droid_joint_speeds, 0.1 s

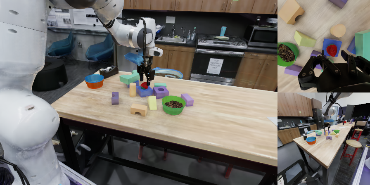R joints -6 19 0 -108 0 129 24, 623 -63 75, 0 0 -100, 50 87 0, 66. Camera -141 -401 478, 78 38 -49, 45 -89 2

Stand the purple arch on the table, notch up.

[-0.05, -0.05, -0.04, 0.01, -0.14, -0.11, -0.02, 0.29]
